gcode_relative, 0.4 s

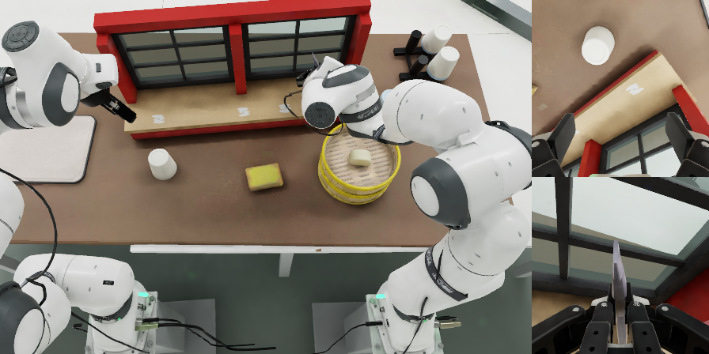R 642 -170 155, 85 -8 -51, 9 -95 29, 11. L 407 349 276, 20 -15 -97, 59 81 0, 88. Camera -175 -22 1135, 42 1 -91, 0 -100 -1

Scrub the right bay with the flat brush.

T1 G91 G1 X4.0 Y-45.4 Z2.8 A0.2 B0.0 C0.3 S0.4
